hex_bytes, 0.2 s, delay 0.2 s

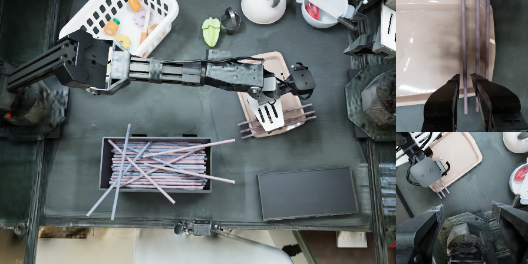R 273 560 302, -34 94 10, 28 0 96, 62. L 149 794 215, 28 96 -5, 28 -13 -95, 13. Camera 838, -3 98 21, 100 3 0

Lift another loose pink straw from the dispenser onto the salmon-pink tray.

8008008008008008000007FE7F980C8037F8800CD1
